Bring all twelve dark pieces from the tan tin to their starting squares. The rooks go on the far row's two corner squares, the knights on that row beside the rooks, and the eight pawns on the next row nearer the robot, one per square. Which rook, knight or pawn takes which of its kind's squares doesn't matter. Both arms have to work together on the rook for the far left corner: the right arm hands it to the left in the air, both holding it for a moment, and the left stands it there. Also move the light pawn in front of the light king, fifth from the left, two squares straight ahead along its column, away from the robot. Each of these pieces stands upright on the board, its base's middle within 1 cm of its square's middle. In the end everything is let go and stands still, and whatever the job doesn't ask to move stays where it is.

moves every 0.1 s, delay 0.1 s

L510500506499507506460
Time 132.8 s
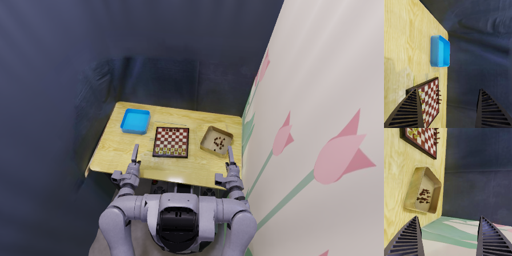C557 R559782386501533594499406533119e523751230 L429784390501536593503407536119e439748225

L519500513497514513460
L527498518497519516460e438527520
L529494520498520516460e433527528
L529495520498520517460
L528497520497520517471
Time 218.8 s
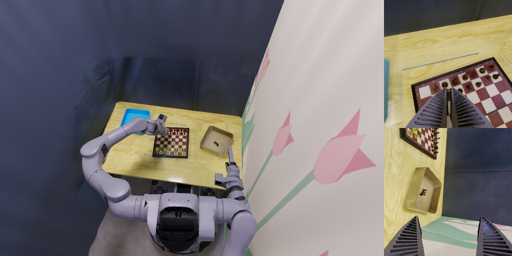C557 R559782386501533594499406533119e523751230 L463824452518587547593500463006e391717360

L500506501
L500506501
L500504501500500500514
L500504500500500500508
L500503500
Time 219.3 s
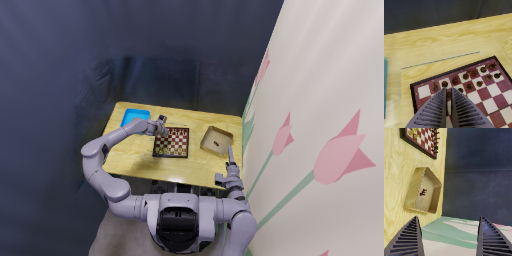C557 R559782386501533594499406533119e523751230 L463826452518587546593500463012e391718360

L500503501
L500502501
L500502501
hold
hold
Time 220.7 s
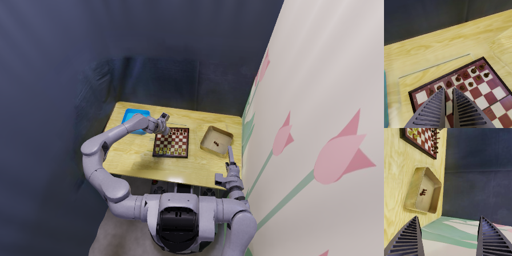C557 R559782386501533594499406533119e523751230 L468819451521587545586505450015e393714362

L541484495502524507500
L541487496502524507500
L541491495502524507500
L541492495503524506500e526486514
L542493495503524506500
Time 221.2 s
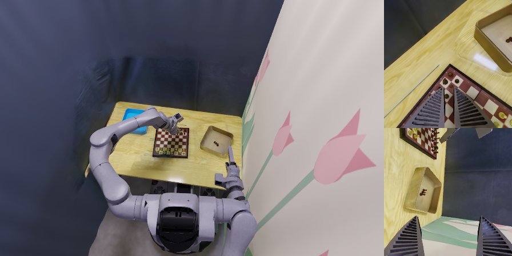C557 R559782386501533594499406533119e523751230 L487815448528588538556516419018e404707369

L543493496503524506500
L545492497503524506500
L545492497503524506500
L545493498503524506500
L545493498503524506500
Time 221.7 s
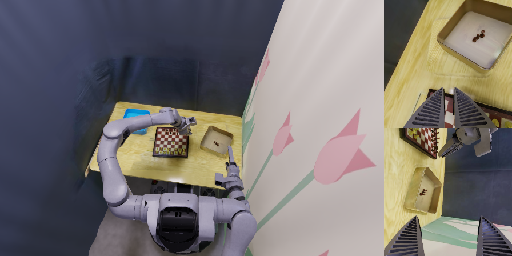C557 R559782386501533594499406533119e523751230 L507814444532591528516524404018e421699375

L545494497503524506500
L545494497503524506500
L545496497503524506500
L546497496503524506500
L544500495502520505500
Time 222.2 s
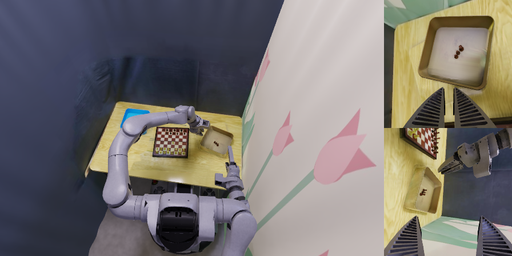C557 R559782386501533594499406533119e523751230 L527814442531593519472528408018e442696376

L542501495502516504500
L528508495501509502500
L516513496
L505510498
L502504499
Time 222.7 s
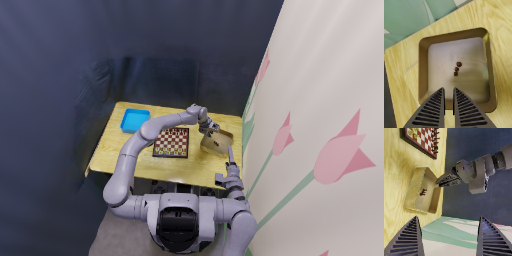C557 R559782386501533594499406533119e523751230 L540817440530594515455528415018e459699373

L501500500
hold
hold
L511508494
L523516489
L521515490
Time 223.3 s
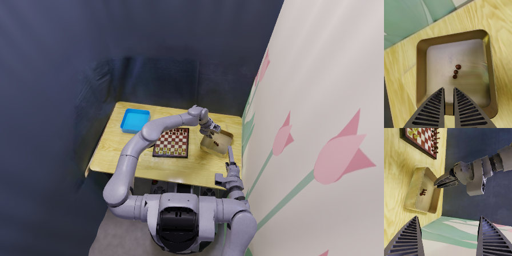C557 R559782386501533594499406533119e523751230 L543819439530594515455528415018e461701372

L512515494
L505517498
L503518499
L503516499
L502511500
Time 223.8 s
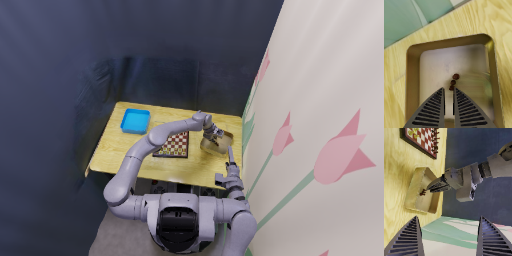C557 R559782386501533594499406533119e523751230 L547827436529594515455528415018e467707370

L501508500
L501506501
L501505501
L501503501500499500487
L501501501501499500487e497504501
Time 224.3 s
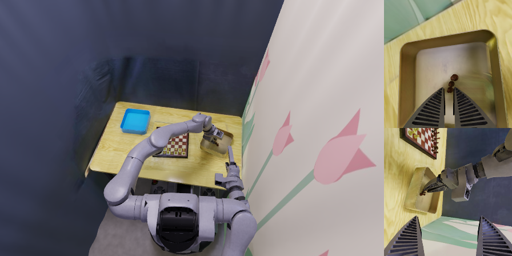C557 R559782386501533594499406533119e523751230 L547831436530594515455527415014e468710369

Le496503502
L499502499
hold
hold
L500492500
L500484500
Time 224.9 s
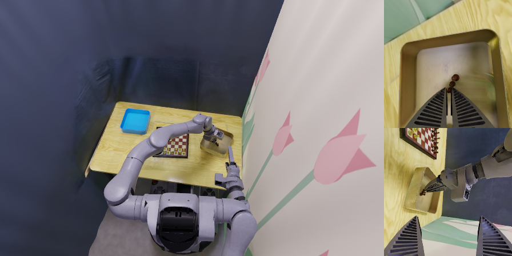C557 R559782386501533594499406533119e523751230 L547831436529594516455528415008e467710370

L501474500
L500469501
L500479501
L500491501
L500498499
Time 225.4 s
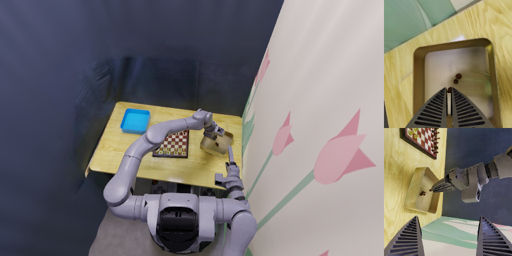C557 R559782386501533594499406533119e523751230 L547821437529594516455529415008e464704371

L501498499
L501498499
hold
hold
hold
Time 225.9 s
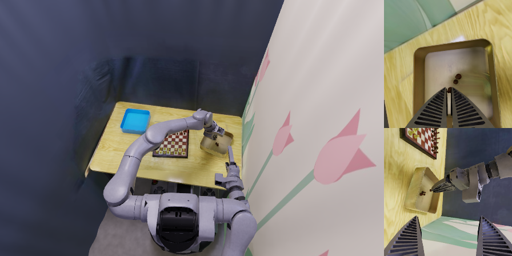C557 R559782386501533594499406533119e523751230 L547821436529594516455528415008e463703372

hold
L490490501499497500500
L481480503498493500500
L459480509498489500500
L443485511498486500500
L433491513498484501500
L433494513499484501500
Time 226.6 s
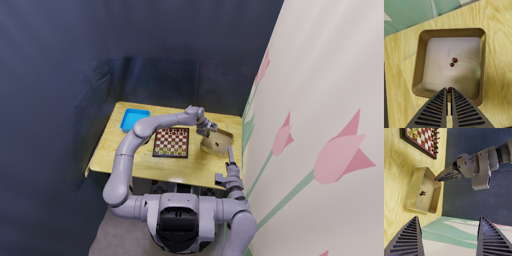C557 R559782386501533594499406533119e523751230 L531814438527595516470524408008e449697375

L433496512499484500500
L433497512498484500500
L433499512498483500500
L434499512498483500500e459503494
L433501511497484500500e461505493
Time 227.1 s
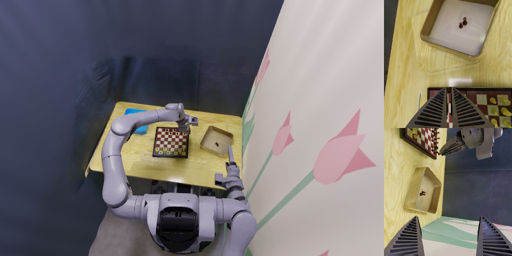C557 R559782386501533594499406533119e523751230 L499813443522596519496520402008e427693375

L432505510497484501500
L433506510498484501500
L435506509498484500500
L442510508498486500500
L449514508498487501500
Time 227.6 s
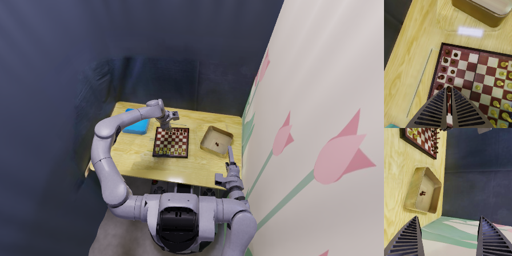C557 R559782386501533594499406533119e523751230 L468814448516597520522516404008e412695372

L465519506498492501500
L478522503
L490519501e495514499
L494516501e496513500
L496515499
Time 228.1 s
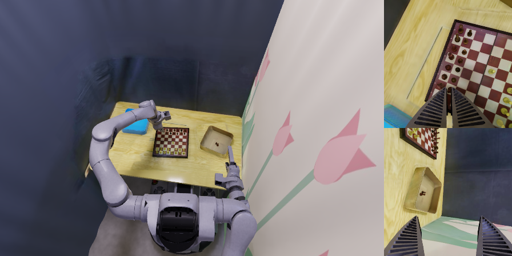C557 R559782386501533594499406533119e523751230 L456821451514597519531514406007e408699371

L496512501
L498507503
L499506503
L498505503
L498504503
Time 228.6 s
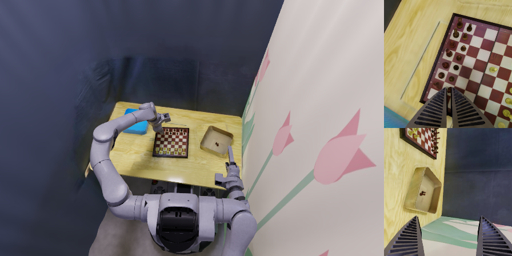C557 R559782386501533594499406533119e523751230 L456826450514597518531513406007e408702371

L498502503502501500506
L498502504502501500506
L498502503501500501505
L499501503
L499501503
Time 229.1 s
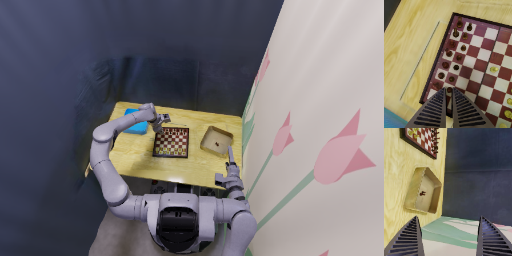C557 R559782386501533594499406533119e523751230 L456826450514597519531514406011e407703371

L498501502
hold
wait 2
L500491499
L501482497
L513477496501505499506
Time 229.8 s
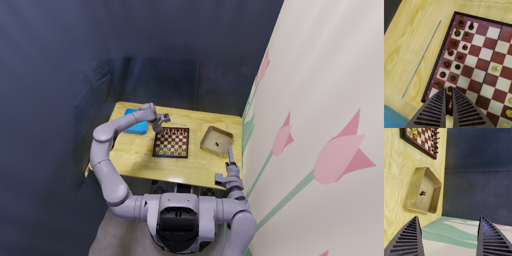C557 R559782386501533594499406533119e523751230 L455825451513597520531515406011e408702371

L525477495501509499506
L542478495502514500500
L555479494502517500500
L564485491502519500500
L566491491503520500500
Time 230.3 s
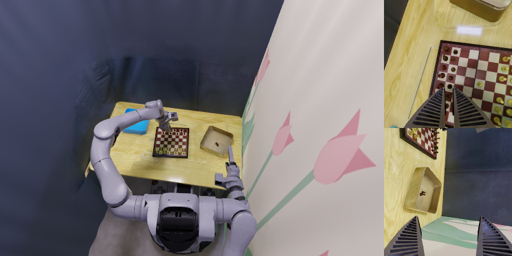C557 R559782386501533594499406533119e523751230 L472815449517597520513518402015e412696372

L567495490503520500500
L566497489502520500500
L565499490502519500500e534506508
L565499491503519500500e536508507
L566503488502519500500
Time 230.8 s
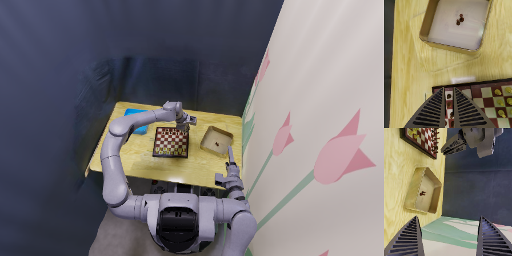C557 R559782386501533594499406533119e523751230 L503812445523595519480523405015e428696376

L567503489502519500500
L565503489502519500500
L563504489502519500500
L552506490501514500500
L542508490501509500500
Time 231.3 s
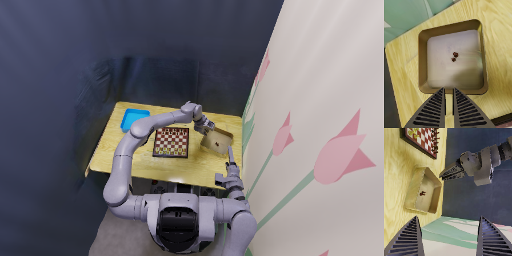C557 R559782386501533594499406533119e523751230 L534813441529594515453528417015e449700375

L524511493500504501500
L512514494
L504510496
L502505497
L500502499
